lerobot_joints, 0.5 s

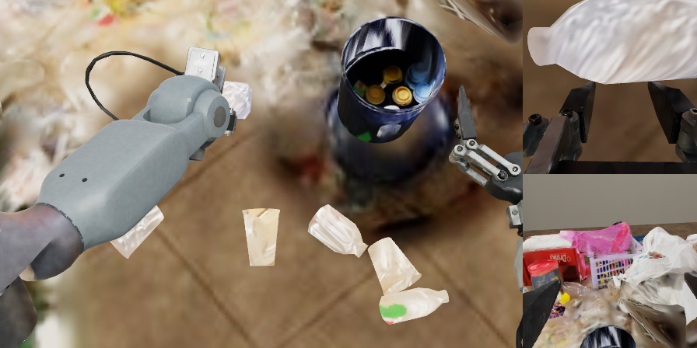R joints -107 69 25 143 13 -9 16, 398 -199 505, 99 5 -9, 5 -100 0, 101. L joints 22 -70 44 -53 -81 36 -28, 555 122 20, 32 -5 -95, -20 -98 -2, 45. Camera 109 60 1192, 29 -1 -96, -5 -100 0
{"right_j1.pos": -107.1, "right_j2.pos": 69.3, "right_j3.pos": 25.3, "right_j4.pos": 142.7, "right_j5.pos": 13.0, "right_j6.pos": -9.0, "right_j7.pos": 15.9, "right_grip.pos": 100, "left_j1.pos": 22.3, "left_j2.pos": -70.2, "left_j3.pos": 43.6, "left_j4.pos": -52.6, "left_j5.pos": -80.7, "left_j6.pos": 36.4, "left_j7.pos": -27.7, "left_grip.pos": 44}

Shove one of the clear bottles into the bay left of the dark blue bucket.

{"right_j1.pos": -107.1, "right_j2.pos": 69.3, "right_j3.pos": 25.3, "right_j4.pos": 142.7, "right_j5.pos": 13.0, "right_j6.pos": -9.0, "right_j7.pos": 15.9, "right_grip.pos": 100, "left_j1.pos": 18.7, "left_j2.pos": -75.4, "left_j3.pos": 47.2, "left_j4.pos": -43.3, "left_j5.pos": -81.6, "left_j6.pos": 30.8, "left_j7.pos": -25.9, "left_grip.pos": 43}
